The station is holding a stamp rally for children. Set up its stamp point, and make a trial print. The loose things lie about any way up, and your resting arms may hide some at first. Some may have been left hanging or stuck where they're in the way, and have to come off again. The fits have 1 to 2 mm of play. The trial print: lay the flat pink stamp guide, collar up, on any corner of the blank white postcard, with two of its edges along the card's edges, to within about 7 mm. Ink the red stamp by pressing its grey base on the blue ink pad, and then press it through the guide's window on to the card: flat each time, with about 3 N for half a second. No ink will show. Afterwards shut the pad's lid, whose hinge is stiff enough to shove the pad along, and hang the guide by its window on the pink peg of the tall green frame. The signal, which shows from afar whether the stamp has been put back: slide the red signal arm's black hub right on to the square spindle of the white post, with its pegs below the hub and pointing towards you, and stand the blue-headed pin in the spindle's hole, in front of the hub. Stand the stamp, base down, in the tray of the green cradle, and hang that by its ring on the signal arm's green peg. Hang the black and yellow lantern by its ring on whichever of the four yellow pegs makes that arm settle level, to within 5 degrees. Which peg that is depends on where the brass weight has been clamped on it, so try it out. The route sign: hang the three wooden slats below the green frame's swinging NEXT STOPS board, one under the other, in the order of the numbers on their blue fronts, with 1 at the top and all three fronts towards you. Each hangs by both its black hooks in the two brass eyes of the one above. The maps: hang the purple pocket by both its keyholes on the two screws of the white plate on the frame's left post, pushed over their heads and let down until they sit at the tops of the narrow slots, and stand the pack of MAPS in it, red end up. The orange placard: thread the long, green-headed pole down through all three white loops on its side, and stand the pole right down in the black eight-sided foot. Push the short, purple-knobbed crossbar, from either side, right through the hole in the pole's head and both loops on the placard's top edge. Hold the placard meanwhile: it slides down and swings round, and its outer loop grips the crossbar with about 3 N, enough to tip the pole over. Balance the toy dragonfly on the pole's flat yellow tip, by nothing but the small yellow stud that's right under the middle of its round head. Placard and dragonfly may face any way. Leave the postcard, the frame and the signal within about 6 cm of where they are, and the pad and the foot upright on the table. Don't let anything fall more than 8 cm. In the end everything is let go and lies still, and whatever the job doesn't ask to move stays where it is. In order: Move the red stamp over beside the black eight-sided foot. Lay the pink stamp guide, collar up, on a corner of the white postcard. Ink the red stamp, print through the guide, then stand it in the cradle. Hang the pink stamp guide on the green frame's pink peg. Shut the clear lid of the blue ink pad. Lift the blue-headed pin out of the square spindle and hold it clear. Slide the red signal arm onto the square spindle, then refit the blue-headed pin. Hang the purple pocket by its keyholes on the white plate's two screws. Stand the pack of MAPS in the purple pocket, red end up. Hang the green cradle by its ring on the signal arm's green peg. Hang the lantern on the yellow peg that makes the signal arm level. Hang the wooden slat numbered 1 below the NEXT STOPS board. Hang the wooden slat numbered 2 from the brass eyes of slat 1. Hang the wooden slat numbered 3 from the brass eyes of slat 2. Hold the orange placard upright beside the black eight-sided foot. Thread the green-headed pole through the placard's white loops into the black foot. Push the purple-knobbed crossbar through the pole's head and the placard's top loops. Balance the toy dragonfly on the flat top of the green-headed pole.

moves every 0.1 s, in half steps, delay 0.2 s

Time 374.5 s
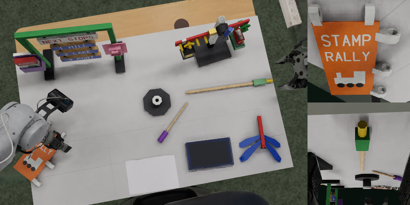C580 R595784318453588492514499401076e618680262 L425784275501600498581498441120e397664227

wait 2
L492520489
L485536481
L482536475
L492532487
L497528495
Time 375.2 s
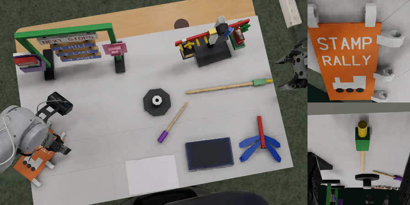C580 R595784318453588492514499401076e618680262 L424787273501600498581498441120e397665227

L500524498
L498520498
L500518498
L498516498
L500512498
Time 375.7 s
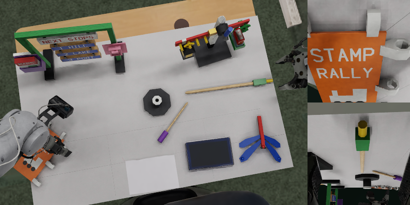C580 R595784318453588492514499401076e618680262 L423793272501600498581498441120e399668228

L498512498
L500514500
L498512500
L500506498
hold
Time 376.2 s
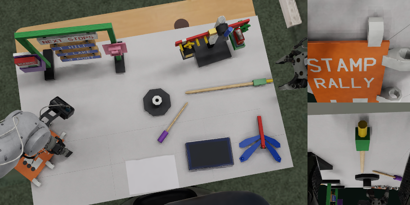C580 R595784318453588492514499401076e618680262 L423797272501600498581498441120e400671229

hold
hold
L500500500500500500461
L500500500500500500461
L500500500500500500473
L503502496498500500480
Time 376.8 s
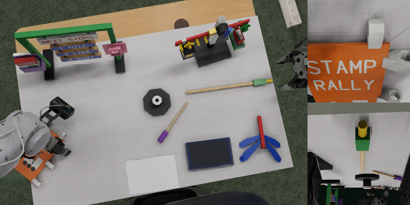C580 R595784318453588492514499401076e618680262 L422797272501600498581498441105e400671229

L503502496498500500480
L505502497498502498480
L505502497
L503502496
L503502496
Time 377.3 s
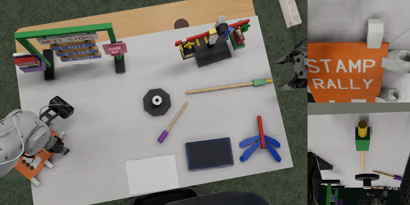C580 R595784318453588492514499401076e618680262 L422797272500600498580498441102e400671229

L505502497
L505502497
L503502496
L503502496
L505502497
L505502497
L502492498
L502484500
L498464502
L491450503
L510456512510502489490
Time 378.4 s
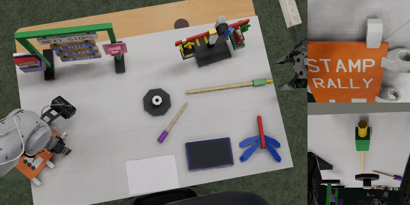C580 R595784318453588492514499401076e618680262 L424795272501600497579497439101e400670229

L531468521518508477490
L543470523519510471490
L546466530519510469490
L550464532519510471490
L548464532519508473490
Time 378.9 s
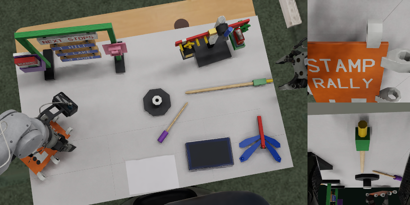C580 R595784318453588492514499401076e618680262 L431786275515599506575492434101e396665224

L531476521513506482490
L529478521511504483490
L543472523514506478490
L535474524513506482490
L535474524511506481490
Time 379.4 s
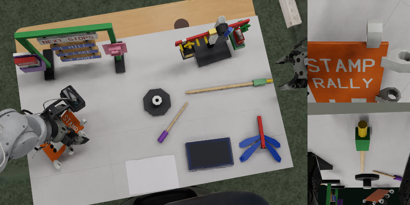C580 R595784318453588492514499401076e618680262 L445778283540590518565485425101e394665222

L544470529514506478490
L542472527513506482490
L547474524513508482490
L554468529514510478490
L550472528511508481490
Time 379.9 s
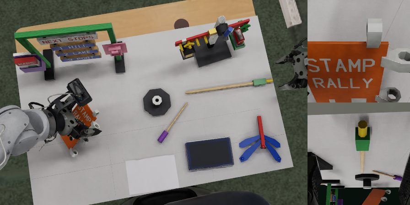C580 R595784318453588492514499401076e618680262 L455771288555580524558483420101e394666222

L548472528513508482490
L554468529516510478490
L549472526513508482490
L551474526511508481490
L556470529514508478490
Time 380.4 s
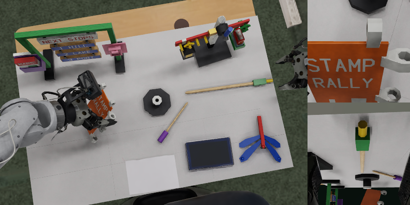C580 R595784318453588492514499401076e618680262 L470763296572563528547484413101e398670226

L549474526513508480490
L547474524511508480490
L552470529514510478490
L545474525513508482490
L545476525513508480490
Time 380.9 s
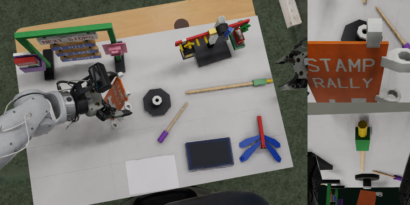C580 R595784318453588492514499401076e618680262 L483755302585545528537486408101e403675231

L551472526514510476490
L539480520511506481490
L531482519511506483490
L529482519511506483490e541518525
L531482519511506483490
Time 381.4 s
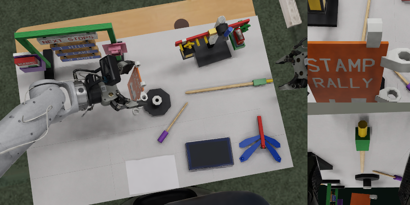C580 R595784318453588492514499401076e618680262 L494749307594525525528491404101e412681237

L520492511508506489495
L517494511507504491500
L515494508507504491500
L500500500500500500500
L500500500500500500500
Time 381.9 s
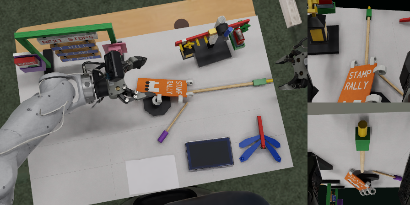C580 R595784318453588492514499401076e618680262 L500745310597512522522496403082e420686241

L495494503
L495498505
hold
hold
hold
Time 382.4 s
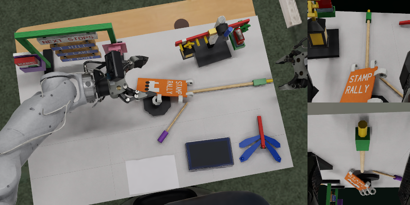C580 R595784318453588492514499401076e618680261 L501745310597510521521497402082e421687242

hold
R483498493500516500500
R467496489502532502500
R455490479503536507500
R455490477503536505500
R449490474503536505500
R445490475503536505500
